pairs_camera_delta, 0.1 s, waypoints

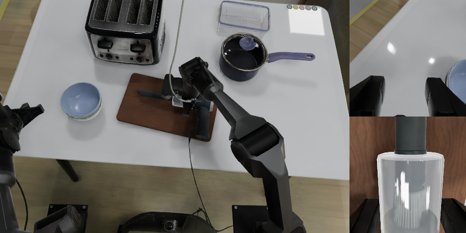R 48 -57 910, -2 31 95, 20 -93 30, 53. L -435 -14 728, -33 -36 87, 90 -39 18, 35. Camera 873, 2 -40 -92

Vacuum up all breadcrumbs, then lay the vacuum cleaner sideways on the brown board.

R: position x=-17 y=-3 z=+1 rotation rx=+0.8 ry=-4.5 rz=+3.3 grip=-40 | L: position x=+0 y=+0 z=+0 rotation rx=-0.3 ry=+0.0 rz=-0.1 grip=-1
